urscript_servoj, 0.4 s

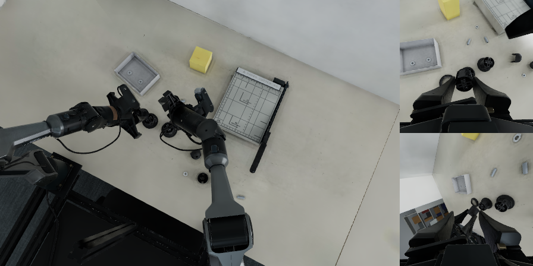R joints 33 103 -68 66 35 10, 324 46 162, 19 74 -65, -34 -57 -75, 51. L joints -29 85 -36 -9 16 10, 277 137 93, 42 -27 -87, -50 -86 3, 36. Camera 130 -156 1101, 17 8 -98, 43 -90 0
servoj([0.5839, 1.8035, -1.1835, 1.1447, 0.6168, 0.1683]) # right
rq_move(124) # right
servoj([-0.5127, 1.4825, -0.6227, -0.1599, 0.2722, 0.1679]) # left
rq_move(163) # left

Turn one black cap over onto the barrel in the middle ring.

servoj([0.7815, 1.7260, -0.9943, 1.2829, 0.3759, 0.0277]) # right
rq_move(122) # right
servoj([-0.4560, 1.4494, -0.5999, -0.0257, 0.3963, 0.2071]) # left
rq_move(194) # left
